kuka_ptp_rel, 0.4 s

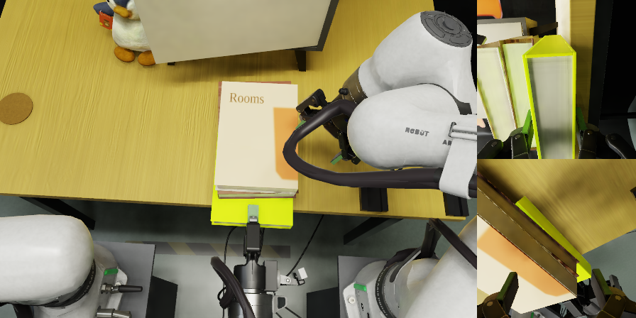R joints -130 35 146 -171 -3 144 64, 273 -148 149, -6 29 -96, -63 -75 -19, 90. L joints 8 -74 -133 -138 22 130 -56, 157 -30 21, 100 2 1, 1 0 -100, 52. Camera -38 -10 863, 35 2 -94, 6 -100 0

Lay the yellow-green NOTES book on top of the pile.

R: PTP_REL {A1 11.63, A2 6.13, A3 2.86, A4 -3.36, A5 -20.89, A6 -1.24, A7 18.89}
R: GRIP(90.8)
L: PTP_REL {A1 0.03, A2 0.01, A3 -0.10, A4 -0.02, A5 0.21, A6 0.19, A7 -0.21}
L: GRIP(0.9)
